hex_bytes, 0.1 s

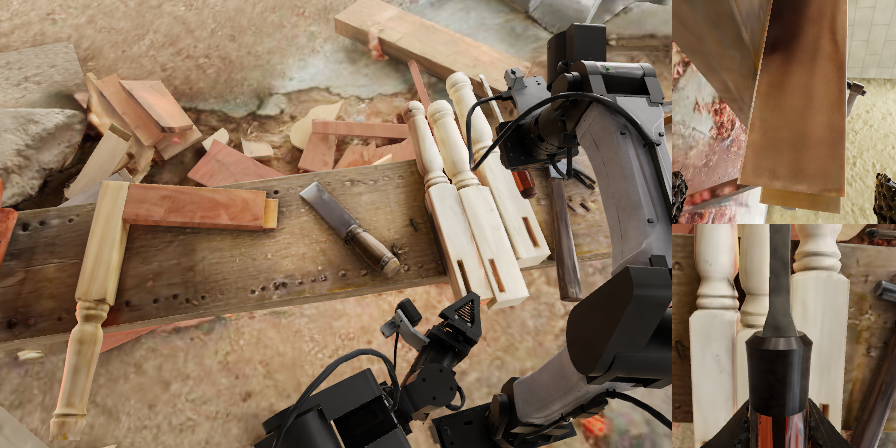R 274 616 401, -5 95 29, 98 -1 19, 22. L 216 779 202, 55 15 82, 9 -99 12, 94. Camera 799, 0 91 42, 100 0 0

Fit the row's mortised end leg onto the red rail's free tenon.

800800800800800800FFF7FA7FD84C7D0802802000
